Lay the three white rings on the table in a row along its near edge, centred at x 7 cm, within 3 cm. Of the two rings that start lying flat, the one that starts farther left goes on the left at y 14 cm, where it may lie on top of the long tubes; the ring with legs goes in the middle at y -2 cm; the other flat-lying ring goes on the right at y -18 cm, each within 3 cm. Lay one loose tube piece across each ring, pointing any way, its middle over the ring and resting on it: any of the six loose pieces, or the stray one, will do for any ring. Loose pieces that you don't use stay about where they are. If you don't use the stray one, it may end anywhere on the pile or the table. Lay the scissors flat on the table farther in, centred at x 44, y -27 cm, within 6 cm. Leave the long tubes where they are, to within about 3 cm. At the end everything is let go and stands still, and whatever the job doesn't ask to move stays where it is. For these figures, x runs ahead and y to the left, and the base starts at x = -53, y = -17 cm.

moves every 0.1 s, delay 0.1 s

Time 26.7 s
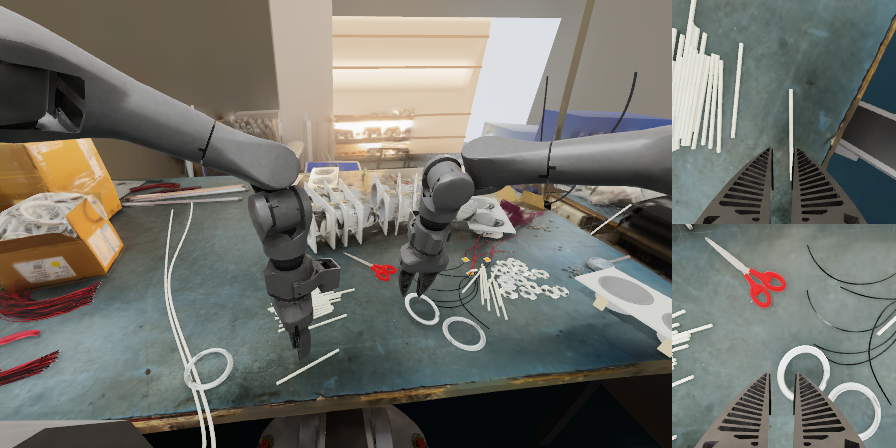C531 R549633380499598519600500501032e608533310 L480639343501600499551499414025e428496319 E500530

R497491509 L508502498500500501500
L508501499e512499503
R501503499 L508501499
R501503498e497478503 L506502499
Re498478503 L503501499
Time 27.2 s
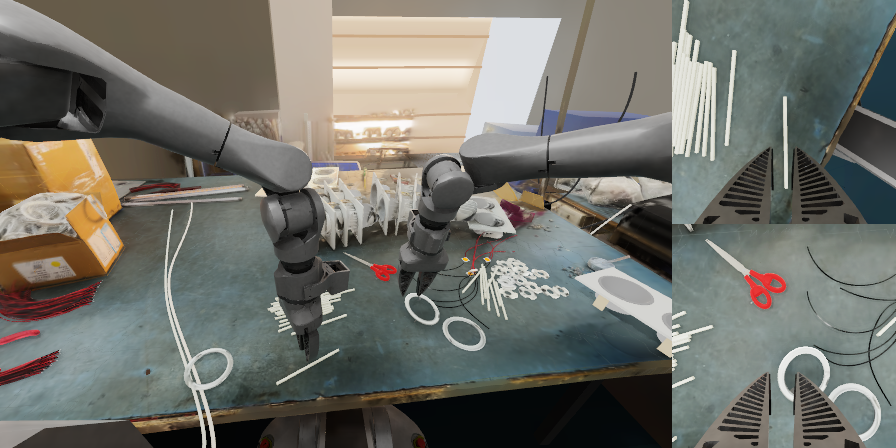C531 R549633380499598519600500501032e608529311 L484640343500600499551499414025e433496320 E500530

R498491508
hold
R503505497
R503505497
hold
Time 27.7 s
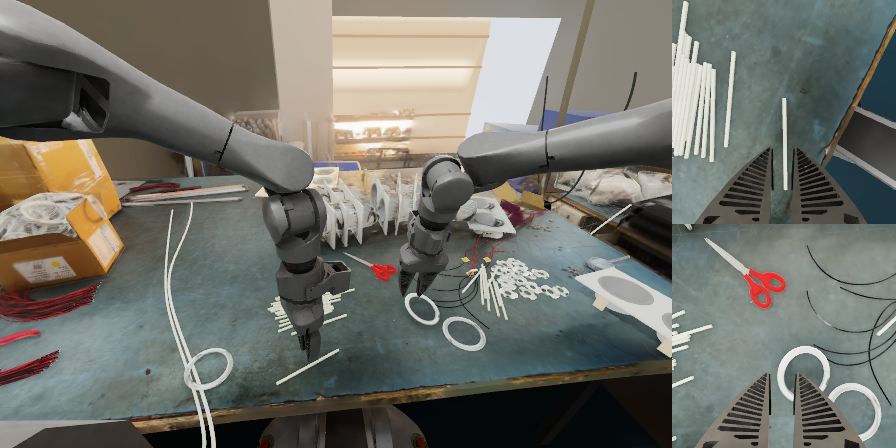C531 R549632381499598520600500501032e608525311 L485640343500600499551499414025e433496320 E500530

hold
hold
hold
hold
R499504504500505500500 L500510499499499500500
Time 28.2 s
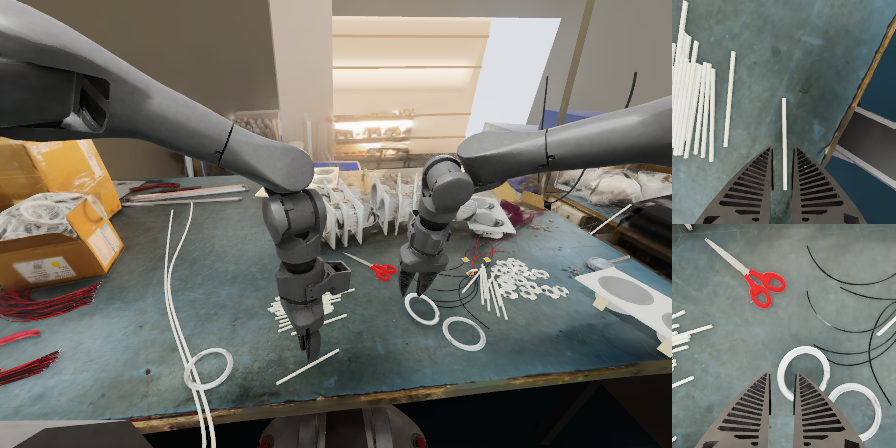C531 R549632381499598520600501501032e607524312 L485640342500600499551499414025e433496321 E500530

R497507507500510500500 L500520498
R498513504500511500500 L499522500
R498517501500511500500e492498506 L499519501
R499519499500507500500e492496506 L499513501
R498514503 L499509501
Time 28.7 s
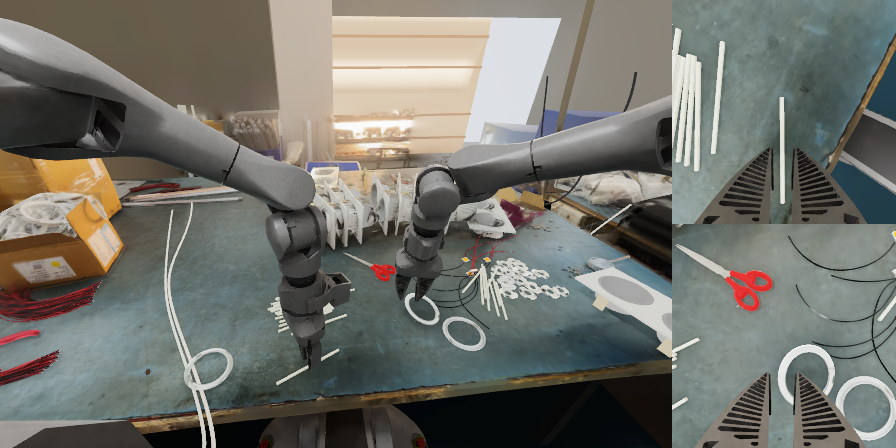C531 R549638383502598519599501485032e605525313 L485648342500600498551498414025e435501323 E500530

R499510502 L498506502500500501492
R501511500 L498504502500500501492
R501509499 L499503501500500500490
R501507498e496496503 L498503501500500500494
R501504499500499499468e497495503 L498502501501500500486
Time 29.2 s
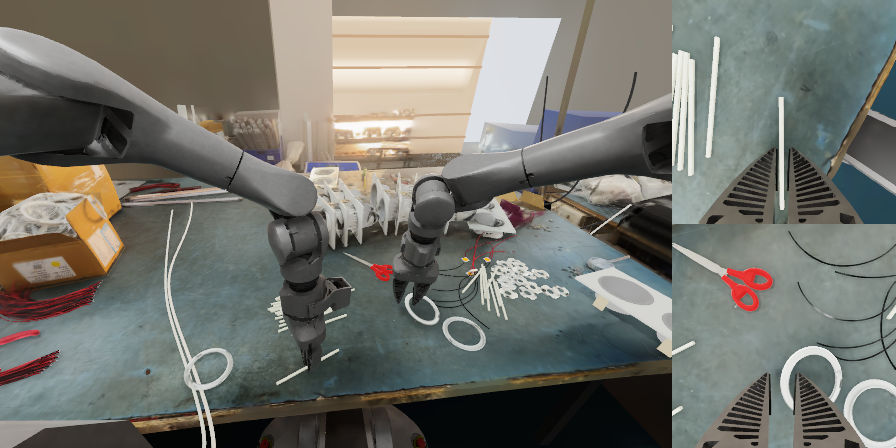C531 R548642383502598520599501484032e603526314 L485650342500600498551498414012e435503323 E500530

R499498503500499500468 L499501501500500500489
R499498502500500500487
R498499500500500500487
R498499500500500500487 L498500500
R499496501 L498497500
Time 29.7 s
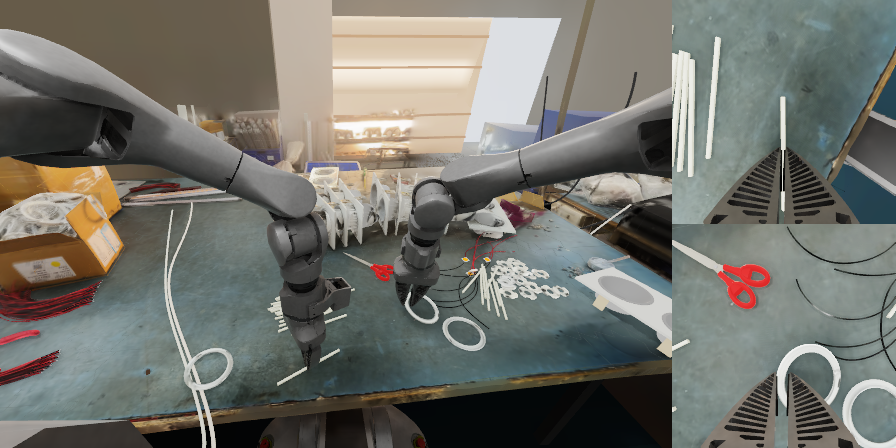C531 R548643383503598520599500484013e603524315 L485650342500600499552499414002e435503323 E500530

R499494500 L499494500
R500487500 L500487500
R500481500 L500480499
R500475501 L500475500
R500472501 L500472500
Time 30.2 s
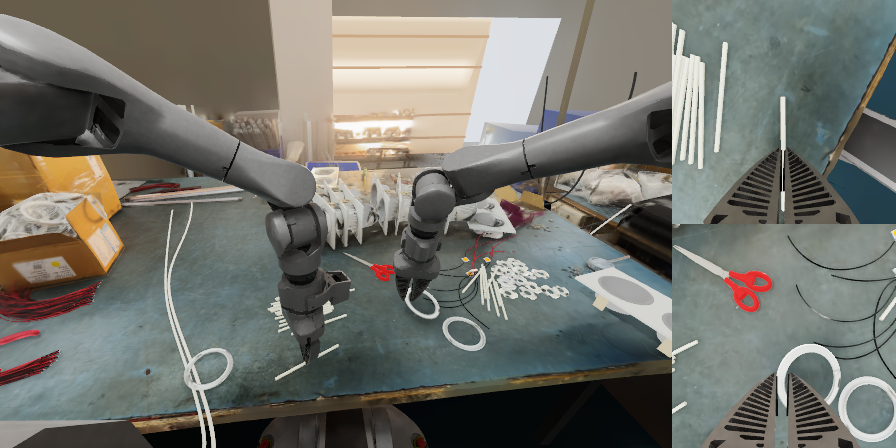C531 R548637383503598520599500484013e603522314 L484645342500600498551499414002e434500322 E500530

R501482501e501486498 L500482499e493492496
R501493501e500491499 L500493499e495499499
L498500498
hold
hold
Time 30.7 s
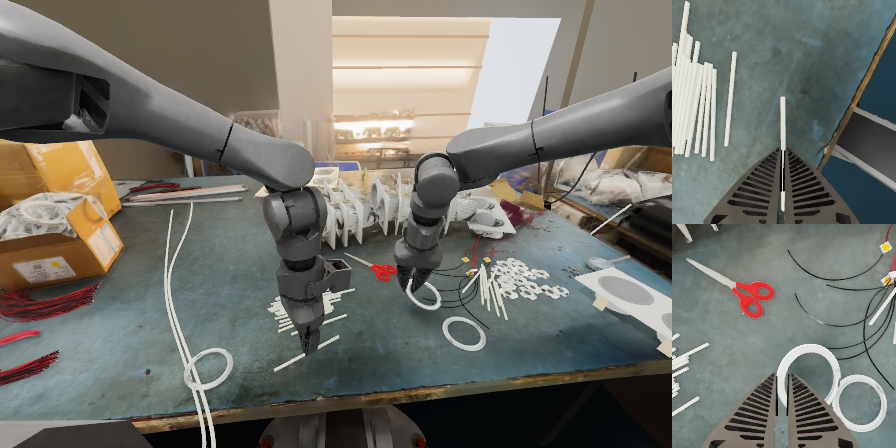C531 R548631384503598520599500484013e604517314 L485639342500600499551499414002e432496320 E500530

hold
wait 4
R491500495500492500490 L489499500
R483500490500485500490 L478497500
R480500487500482500490 L471497500
R479500486500481500490 L470497500
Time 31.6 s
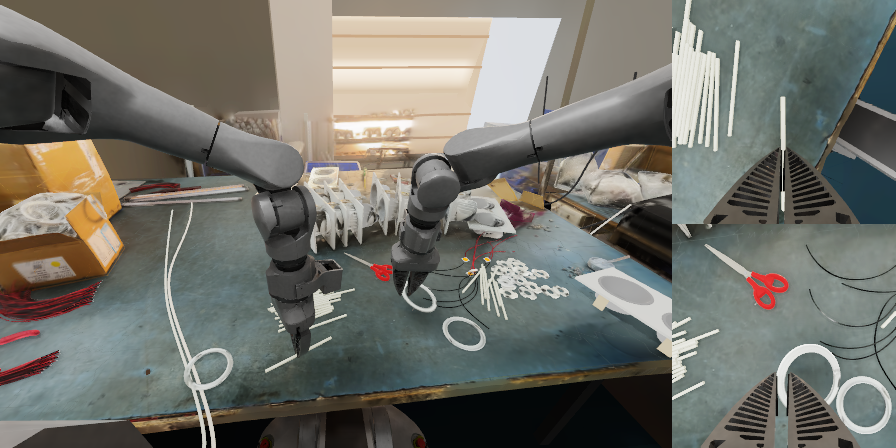C531 R543631380500598520600501497013e603517314 L479639342500600498551499414002e428496319 E500530

R478499486500481500490 L469497500
R478499487501481500490e492490504 L469497500
R477498488501480500490e491490505 L468498500500499500498
R478498487500480499490 L469499500
R477498487500481499490 L469499500
